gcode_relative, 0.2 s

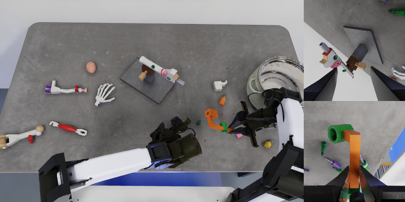R 265 -301 125, -7 54 -84, -100 -6 4, 12. L 277 -65 185, 81 -5 -58, -36 73 -58, 45. Camera -1 4 928, 43 -2 -90, 0 -100 2

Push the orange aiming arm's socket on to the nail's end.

T1 G91 G1 X0.3 Y48.7 Z1.4 A4.5 B7.6 C-2.4 S0.0
T2 G91 G1 X0.0 Y0.0 Z0.0 A0.0 B0.0 C0.0 S45.1
